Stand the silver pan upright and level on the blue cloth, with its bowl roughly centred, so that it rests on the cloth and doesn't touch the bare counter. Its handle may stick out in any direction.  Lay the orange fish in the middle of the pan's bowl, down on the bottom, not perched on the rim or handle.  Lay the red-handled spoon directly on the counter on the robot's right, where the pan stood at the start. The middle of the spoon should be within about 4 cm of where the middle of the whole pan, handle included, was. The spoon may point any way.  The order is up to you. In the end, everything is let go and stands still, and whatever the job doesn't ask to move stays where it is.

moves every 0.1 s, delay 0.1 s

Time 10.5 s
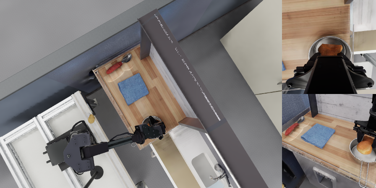C585 R510728233499600500457500590031

R503499498
R503499498
R502499498
R503499499
R502500498
R502500498
hold
R501499499
hold
R500506498499500501490
R498514498
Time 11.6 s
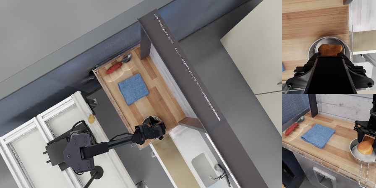C585 R511728233500600500458500591031

R498517498
R498517498
R499512499
R499510499
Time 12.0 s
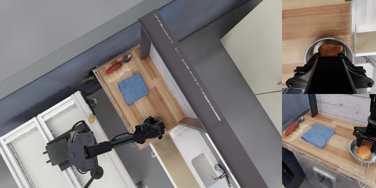C585 R510733232500600500457500590030

R500509499
R500510499
R499510499
R499508499
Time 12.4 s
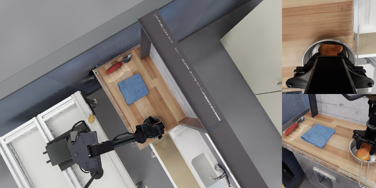C585 R510736232500600500457500590030

R499507499
R500505499500500501514
R500503499500500501514
R501502499500500500510
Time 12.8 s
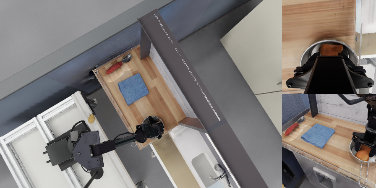C585 R510738232500600500457500590037

hold
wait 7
R503490501500500499500
R505480502501500498500
R504473501
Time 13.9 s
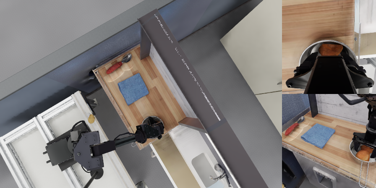C585 R511738232500600500458500591043

R502470501
R494469509496498497489
R487470518491497496489
R485480520491497496493
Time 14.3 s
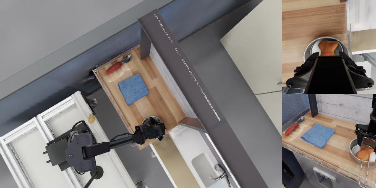C585 R511728232502600495459505591036

R487490521494497496500
R488495514494499498500
R490495511496499498500
R493497509497499499500
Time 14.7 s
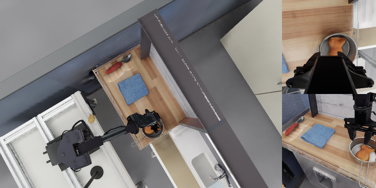C585 R507726238506599486459515590032

R495500506
R495502505
R496503505498499500500
R496503505
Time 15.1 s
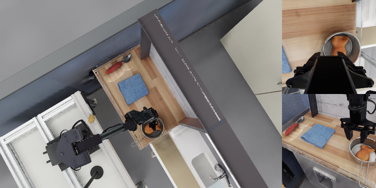C585 R506726240507598484459518590032

R496502504
R497499503
R498498502
R499498502
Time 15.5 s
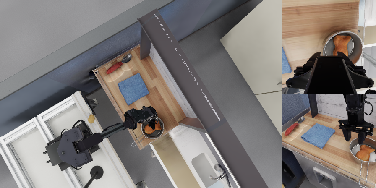C585 R505728240506598482459519589032

R499498502
R499498502
R499498503
R499498502
R499498502
R499498502
R499498502
R499498502
R499498502
R499498502
R498503504
R498510505
R497513505
R497513504
R498510503
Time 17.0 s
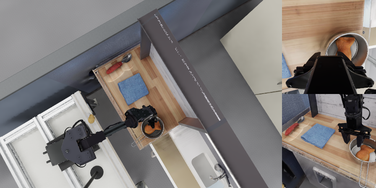C585 R505732241506598482459519589032

R498507502
R498502502500500499467
R498499502499500499467
R499498502499499500483
